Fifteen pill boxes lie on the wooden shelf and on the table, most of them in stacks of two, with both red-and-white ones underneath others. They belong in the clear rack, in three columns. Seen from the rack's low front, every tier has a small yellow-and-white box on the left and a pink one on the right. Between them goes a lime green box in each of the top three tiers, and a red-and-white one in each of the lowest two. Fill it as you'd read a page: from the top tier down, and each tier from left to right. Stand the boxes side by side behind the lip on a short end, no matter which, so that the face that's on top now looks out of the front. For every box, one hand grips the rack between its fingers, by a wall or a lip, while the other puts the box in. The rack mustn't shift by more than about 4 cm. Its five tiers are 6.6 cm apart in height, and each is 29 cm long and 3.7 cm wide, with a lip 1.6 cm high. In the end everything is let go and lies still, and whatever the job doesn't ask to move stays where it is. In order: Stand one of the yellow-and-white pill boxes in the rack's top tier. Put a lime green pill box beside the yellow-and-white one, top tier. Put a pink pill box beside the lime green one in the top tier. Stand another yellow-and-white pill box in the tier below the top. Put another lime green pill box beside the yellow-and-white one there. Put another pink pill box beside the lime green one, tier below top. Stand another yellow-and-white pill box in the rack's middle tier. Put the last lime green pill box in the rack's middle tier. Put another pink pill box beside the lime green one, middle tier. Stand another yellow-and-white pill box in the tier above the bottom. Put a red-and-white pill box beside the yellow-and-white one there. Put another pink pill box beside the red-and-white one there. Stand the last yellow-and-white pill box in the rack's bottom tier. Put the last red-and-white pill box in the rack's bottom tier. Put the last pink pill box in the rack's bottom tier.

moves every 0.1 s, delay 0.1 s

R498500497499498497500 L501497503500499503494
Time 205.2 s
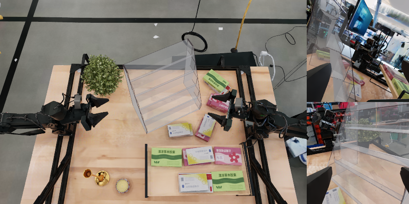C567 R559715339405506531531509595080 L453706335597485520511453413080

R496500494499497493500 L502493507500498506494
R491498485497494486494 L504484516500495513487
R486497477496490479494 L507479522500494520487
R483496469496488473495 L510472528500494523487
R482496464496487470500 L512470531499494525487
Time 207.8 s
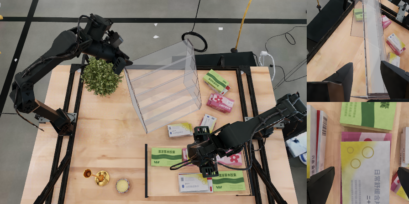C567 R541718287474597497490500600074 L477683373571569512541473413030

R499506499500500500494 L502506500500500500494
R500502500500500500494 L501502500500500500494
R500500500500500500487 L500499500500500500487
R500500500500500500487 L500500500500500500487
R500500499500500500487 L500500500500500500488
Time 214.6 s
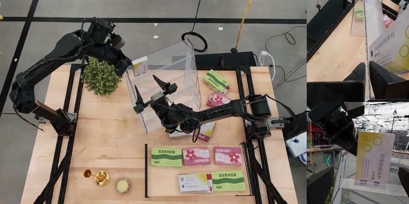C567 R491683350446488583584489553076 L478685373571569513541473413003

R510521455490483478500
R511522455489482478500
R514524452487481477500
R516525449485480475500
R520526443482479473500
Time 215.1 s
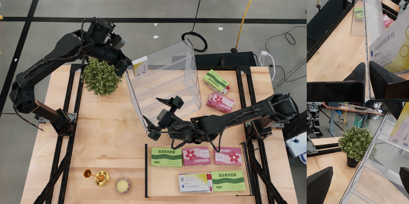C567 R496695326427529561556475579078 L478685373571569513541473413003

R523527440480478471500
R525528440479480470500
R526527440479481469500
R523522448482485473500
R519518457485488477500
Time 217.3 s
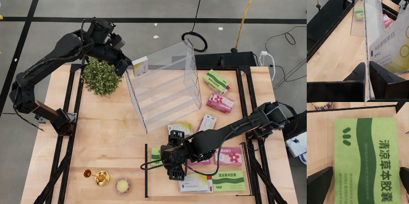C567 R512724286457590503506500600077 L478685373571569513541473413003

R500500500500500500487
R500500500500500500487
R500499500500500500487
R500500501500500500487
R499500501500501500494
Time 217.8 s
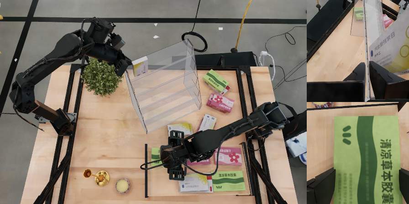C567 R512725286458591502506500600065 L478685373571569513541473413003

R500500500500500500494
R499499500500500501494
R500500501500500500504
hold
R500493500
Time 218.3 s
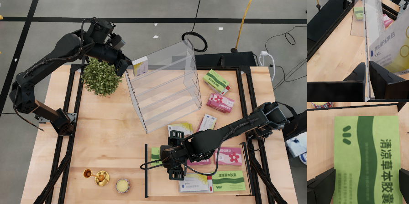C567 R512725286458591502506500600065 L478685373571569513541473413003

R500486500
R500479502501499500500
R501475504502498500500
R501477515510492500500
R501480524517486500500
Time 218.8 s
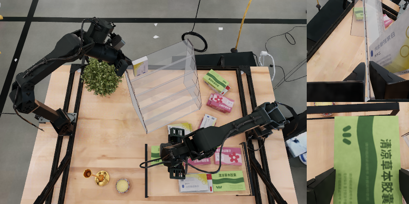C567 R512716287458591503503498600065 L478685373571569513541473413003

R501481536526479499500
R501479543530475498500
R500476548532474496500
R500476548533475494500
R500476548533476492500
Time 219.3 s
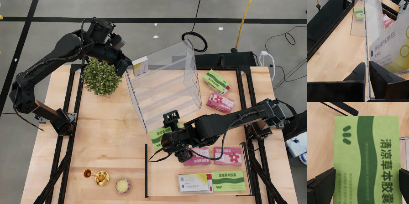C567 R512706307456586527464456582065 L478685373571569513541473413003

R500475547533477491500
R500474547533477489500
R500474548534478487500
R499473548533480485500
R499473548533482483500
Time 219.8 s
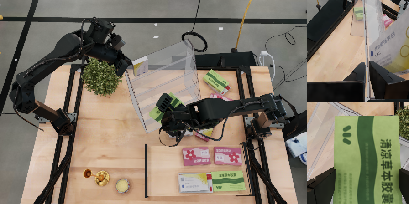C567 R512695328455574550431436533065 L478685373571569513541473413003

R499471548533483481500
R499471547533484480500
R500470546532486478500
R499470545532488477500
R500473540527491479500
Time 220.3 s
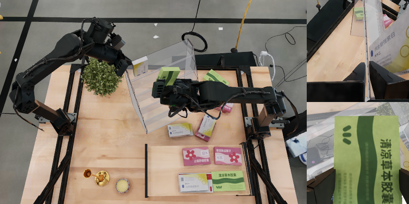C567 R511679354459553574410467473065 L478685373571569513541473413003

R499477534522493481500
R500484522515496487500
R500490514509498492500
R500496505504499497500
R500498502
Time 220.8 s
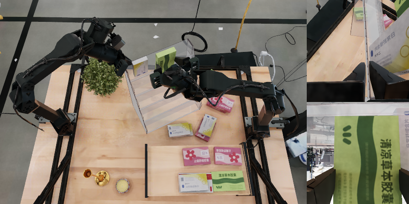C567 R510671367462540583409499459065 L478685373571569513541473413003

hold
hold
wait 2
R498501504
R496499509
R493500514
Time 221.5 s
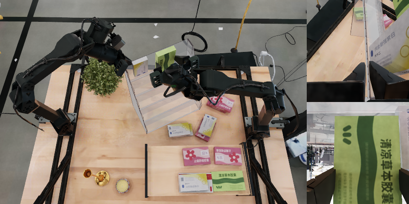C567 R510670368462539584409500459065 L478685373571569513541473413003

R491501516
R491504517
R492505516
R494511512
R495516508
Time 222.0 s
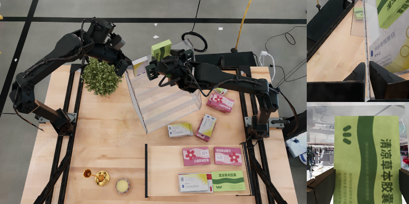C567 R506672376462540584409499459065 L478685373571569513541473413003

R497517504
R498517501
R500512499
R500510499
R500504500501500500515
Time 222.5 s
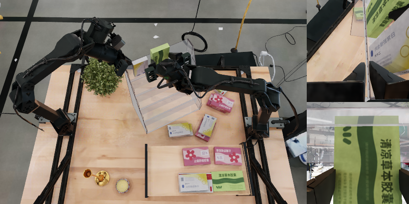C567 R505680378462540584409500459065 L478685373571569513541473413003

R500502500500500500515
R500502500500500499510
hold
hold
hold
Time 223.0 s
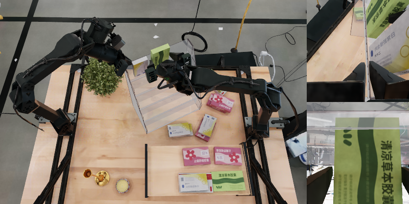C567 R505680378462539584409500459078 L478685373571569513541473413003

hold
R502498495
R504496490
R508493482499500501500
R512491478498501502500
R513500473491503506500
R514508470485505511500
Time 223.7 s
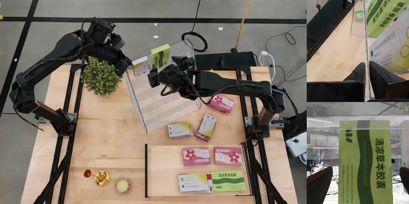C567 R509678370462541583409498460078 L478685373571569513541473413003

R516518464478509516500
R517522459474511518500
R519524456471514518500
R519525454471515517500
R519524452470518516500
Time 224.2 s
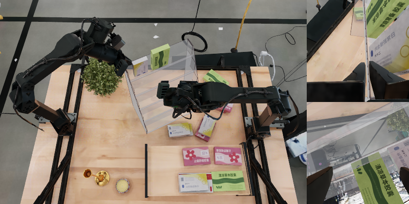C567 R517687350463561570409461487078 L478685373571569513541473413003

R519525451469520515500
R519524451468522513500
R519523451469523512500
R519522450470525509500
R519521450470527507500
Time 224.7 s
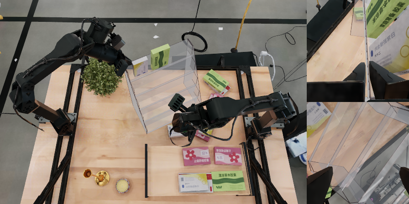C567 R527699326468583546428447545078 L478685373571569513541473413003

R518520450470528505500
R517519450471528504500
R517518450472529501500
R518518451473529499500
R515515457477525498500
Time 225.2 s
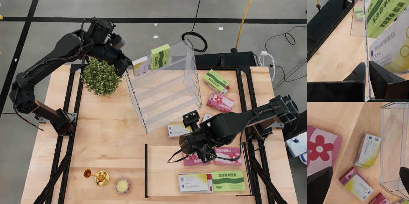C567 R536708300477596516467477591078 L478685373571569513541473413003

R512512464481522498500
R508506476488514498500
R505504485492509499500
R502501494497504499500
R501501498
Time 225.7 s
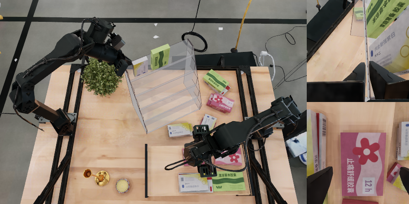C567 R540713287482598500494499600078 L478685373571569513541473413003

hold
hold
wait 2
R499504500499499501500
R499510501
R499516500
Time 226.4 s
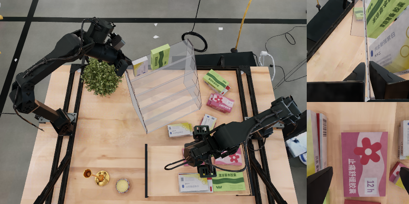C567 R540714287482598499495500600078 L478685373571569513541473413003

R498518500
R499518499
R499518499
R499514500
R499510499
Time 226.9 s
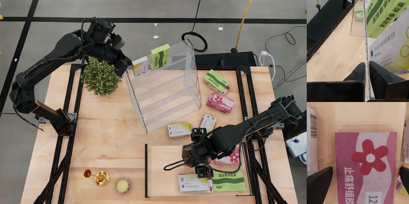C567 R540723287481598499495500600078 L478685373571569513541473413003

R500505500500500500494
R500503500500500500494
R500501500500500500487
R500499500500500500487
R500499500500500500487
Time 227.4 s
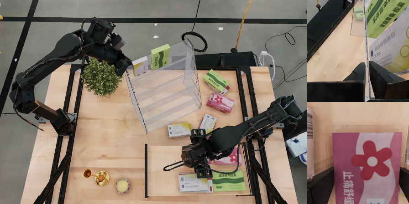C567 R540725287481598499495500600067 L478685373571569513541473413003

R500499499500500500487
R501500499500500500487
R500500500500500500494
R500501500500501499494
R500500500500501500494
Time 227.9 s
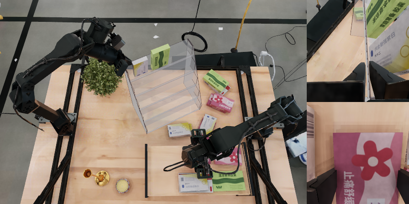C567 R540725287481598499494500600062 L478685373571569513541473413003

R500500500500500500504
hold
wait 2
R500493500
R500486500
R500478503500500501500
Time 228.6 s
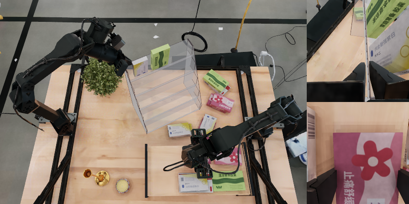C567 R540723287481598499495500600062 L478685373571569513541473413003

R500476506501501502500
R496476519505504509500
R493477532508507516500
R489477548511511524500
R488474557513513528500
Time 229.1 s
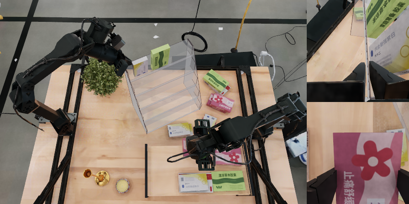C567 R538712296466594508502492600062 L478685373571569513541473413003

R487472562516515530500
R488470563516516530500
R489470564516518531500
R491469564516520530500
R493469564516521529500
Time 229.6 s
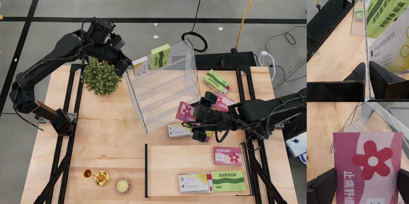C567 R531697327432559544536475590062 L478685373571569513541473413003

R494469563515521529500
R497470558514521527500
R499471554513520525500
R500473551512519524500
R502474550511518523500
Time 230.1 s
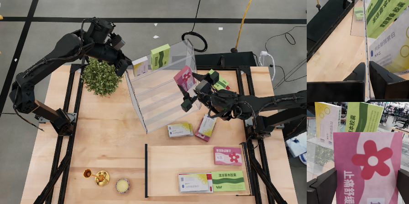C567 R529682357437510577575482564062 L478685373571569513541473413003

R503477544510515521500
R502478539510513519500
R502486527507509513500
R502491517504505508500
R501496507502502504500
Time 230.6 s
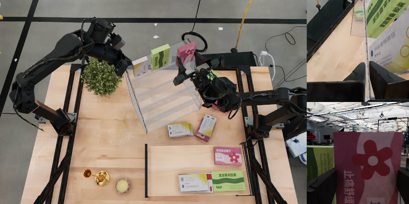C567 R530672376457480588590499543062 L478685373571569513541473413003

R500498502
hold
hold
hold
R497501506
R494501511
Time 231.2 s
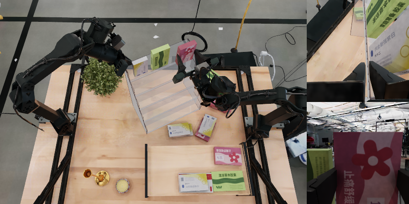C567 R530672377459478588591501542062 L478685373571569513541473413003

R491502516
R490503519
R490508518
R492512516
R495517508
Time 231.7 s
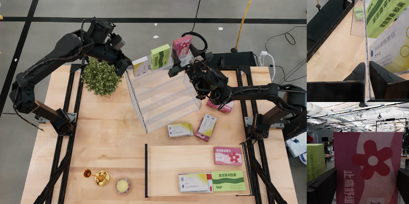C567 R526674386459479589591500542062 L478685373571569513541473413003

R498519503
R499517500
R500513501
R500506500500500500515
R500503500500500500516
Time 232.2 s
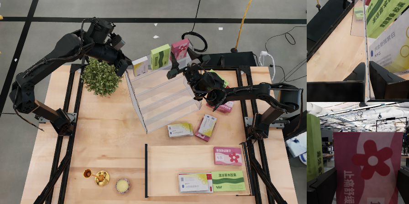C567 R525681387459478588590501543064 L478685373571569513541473413003

R500503500500500499511
hold
hold
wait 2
R503500495
R505499489
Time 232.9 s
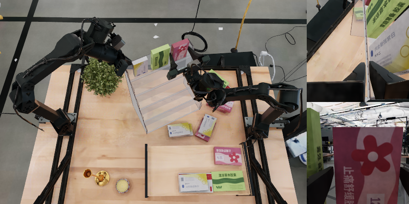C567 R525682387458478588590500543076 L478685373571569513541473413003

R507500482499499499500
R509501478499499498500
R505515476496495492500
R500525475494491486500
R496541470492485479500
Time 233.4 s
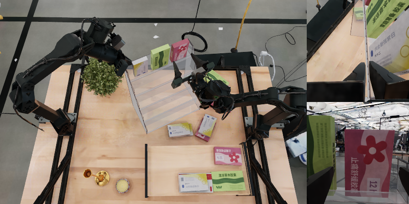C567 R528685377453484587588496547076 L478685373571569513541473413003

R495550463491480474500
R497554460489478472500
R499556459487477472500
R500556457486476471500
R501556456486476471500
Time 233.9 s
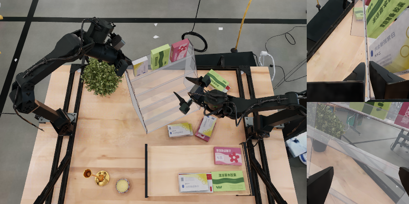C567 R527710358428528564558474577076 L478685373571569513541473413003

R503555456485477471500
R504554456484477471500
R506552457483477471500
R507551457482478472500
R506542464485481477500
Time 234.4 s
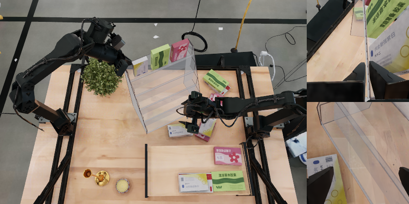C567 R530737336438576520510483598076 L478685373571569513541473413003

R505535471488485481500
R503522481492490488500
R503514488495494492500
R501506494498497497500
R501502498
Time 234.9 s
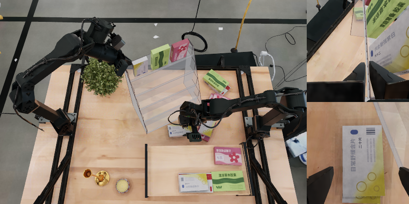C567 R533750325457590495489500599076 L478685373571569513541473413003

hold
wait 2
R498504500
R497508500
R498514500
R497516500
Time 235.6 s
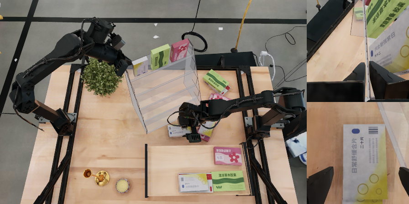C567 R532752324457590495488500599076 L478685373571569513541473413003

R498514499
R499510499
R500505500500500500494
R500503500500500500494
R500501500500500500487
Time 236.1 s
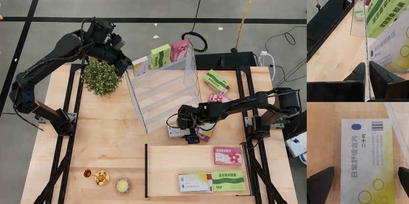C567 R532757324457590495488500599073 L478685373571569513541473413003

R500501500500500500487
R500501500500500499487
R500500500500500499487
R500500500500500500487
R500500500500500500487
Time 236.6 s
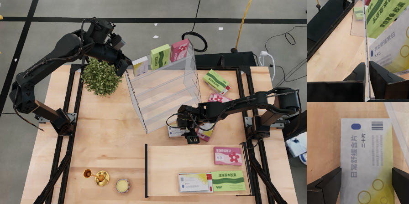C567 R532757324458590495488500599054 L478685373571569513541473413003

R500501500500500500487
R500501500500500500494
R500500500500501500494
R500500500500500500494
R500501500500500500504
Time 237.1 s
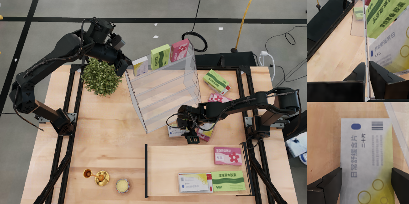C567 R532757324457590495488500599053 L478685373571569513541473413003

R500494500
R501488500
R498482503504497499500
R495480505507494499500
R490474510516487498500
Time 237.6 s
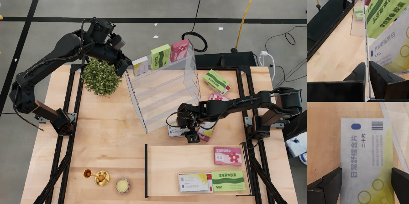C567 R531752325458591496486498599053 L478685373571569513541473413003

R486470515524481496500
R482465517530477494500
R482463517532476493500
R481462516532476492500
R481462517533476491500
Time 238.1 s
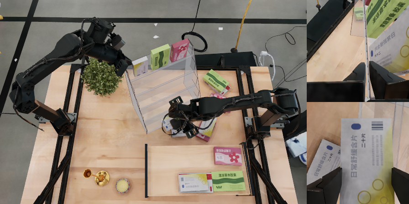C567 R523736332463590522450461578053 L478685373571569513541473413003

R480461516533476489500
R479459516533477489500
R479459515533478487500
R479459515533479486500
R479458514533480485500
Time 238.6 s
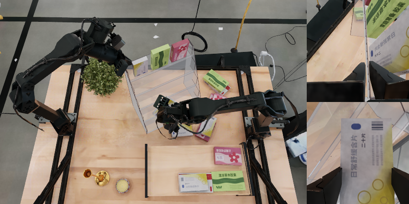C567 R512716340464576554418447521053 L478685373571569513541473413003

R479457513534481484500
R477456513534483482500
R477455513533484480500
R480460510528488482500
R483465508525490484500
